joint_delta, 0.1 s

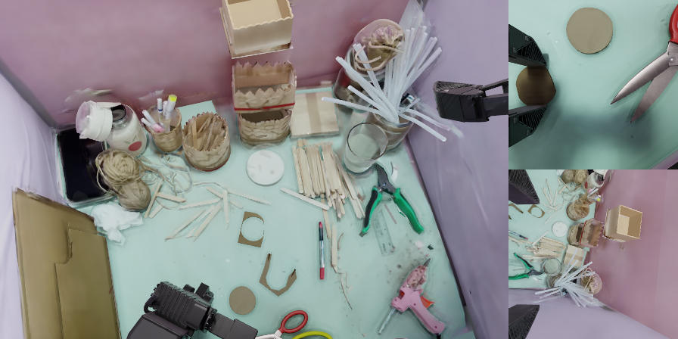R joints -25 -171 -3 -104 -170 63 5, 370 -227 625, 54 9 -83, 15 -99 -1, 108. L joints 14 11 -10 -120 -80 -27 -99, 256 157 10, 0 0 -100, -76 64 0, 50. Camera 162 64 1104, 32 -8 -95, -24 -97 0

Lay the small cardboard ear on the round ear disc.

L503502504480513501487490
